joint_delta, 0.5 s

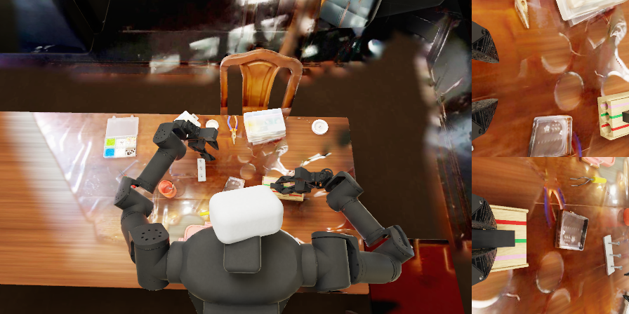R joints -2 -55 28 -105 -11 10 54, 337 -165 51, 7 71 -70, 99 -10 0, 22. L joints -41 32 -43 -78 -14 14 -82, 478 121 87, -12 -49 -87, -97 22 0, 44. Camera -5 8 1345, 35 1 -94, 2 -100 -1

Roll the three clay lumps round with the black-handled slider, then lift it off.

R488518516489516535491478 L500500500500500500500501
